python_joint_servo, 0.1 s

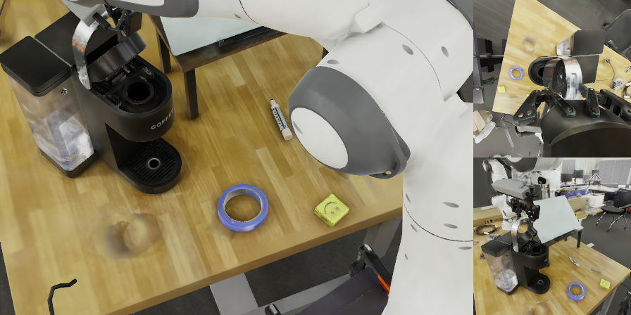R joints 25 13 -15 -98 4 118 86, 654 135 401, 15 4 -99, 97 20 15, 66. Camera -106 384 1176, 46 -30 -84, -55 -84 0
arm.servo_j([0.442, 0.231, -0.266, -1.707, 0.069, 2.068, 1.506])
arm.gripper.move(0.066)

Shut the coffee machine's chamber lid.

arm.servo_j([0.474, -0.026, -0.264, -2.124, -0.025, 2.393, 1.565])
arm.gripper.move(0.065)
